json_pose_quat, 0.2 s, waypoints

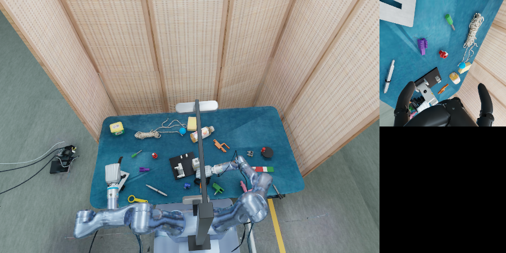R 264 -52 10, -77 14 -63, 17 98 0, 28, tips -31 99 111, -51 120 134, -52 87 95, -55 85 65, -70 83 53. L 331 411 207, 54 -49 -69, 81 8 58, 96, tips 30 78 138, 42 160 139, 38 76 82, 48 74 63, 62 70 51. Camera -181 36 1406, 54 -2 -84, -6 -100 -1
{"right": {"position": [0.264, -0.052, 0.010], "rotation": [0.429, -0.079, -0.899, -0.039], "gripper": 0.028, "thumb": [-0.031, 0.099, 0.111], "index": [-0.051, 0.120, 0.134], "middle": [-0.052, 0.087, 0.095], "ring": [-0.055, 0.085, 0.065], "little": [-0.070, 0.083, 0.053]}, "left": {"position": [0.331, 0.411, 0.207], "rotation": [0.394, 0.678, 0.620, 0.036], "gripper": 0.096, "thumb": [0.030, 0.078, 0.138], "index": [0.042, 0.160, 0.139], "middle": [0.038, 0.076, 0.082], "ring": [0.048, 0.074, 0.063], "little": [0.062, 0.070, 0.051]}}

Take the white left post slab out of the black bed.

{"right": {"position": [0.264, -0.052, 0.011], "rotation": [0.430, -0.079, -0.899, -0.039], "gripper": 0.034}, "left": {"gripper": 0.094}}
